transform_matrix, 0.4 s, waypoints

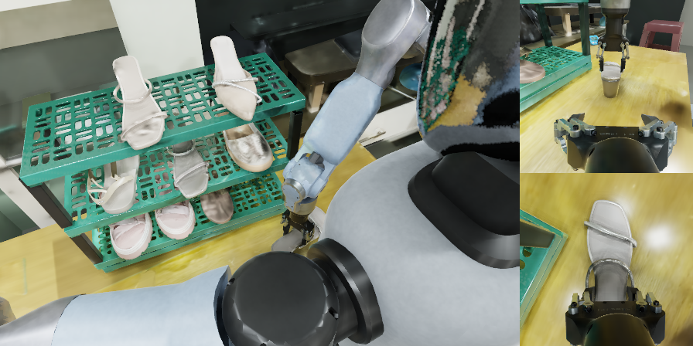R 304 -40 40, 0 0 -100, -91 -41 0, 57. L 213 168 78, 36 -79 -49, -91 -42 1, 99. Camera -70 266 887, 59 -29 -75, -44 -90 0
right matrix: 0.413 -0.911 0.001 0.304 -0.911 -0.413 -0.003 -0.040 0.003 0.000 -1.000 0.040; gripper: 0.057
left matrix: 0.212 -0.909 0.360 0.213 -0.447 -0.417 -0.791 0.168 0.869 0.007 -0.494 0.078; gripper: 0.099

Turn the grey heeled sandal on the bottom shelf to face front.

right matrix: 0.416 -0.910 -0.003 0.304 -0.909 -0.416 0.013 -0.040 -0.013 -0.002 -1.000 0.053; gripper: 0.016
left matrix: 0.207 -0.912 0.354 0.214 -0.449 -0.410 -0.794 0.168 0.869 0.005 -0.494 0.078; gripper: 0.100
